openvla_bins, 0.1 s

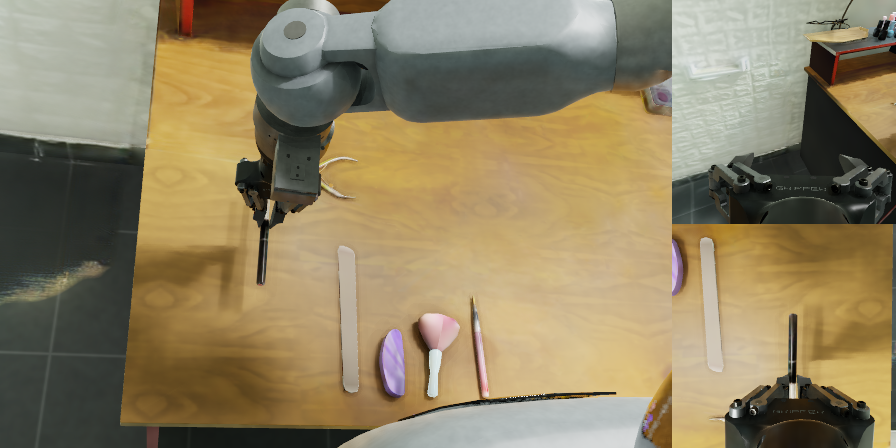R -84 0 896, -22 46 86, -98 -12 -18, 10. L -536 -6 521, 18 -39 91, 91 41 0, 102. Camera 849, 22 -45 -86

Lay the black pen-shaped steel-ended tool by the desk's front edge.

126 137 123 128 128 125 0 128 128 128 128 128 128 255
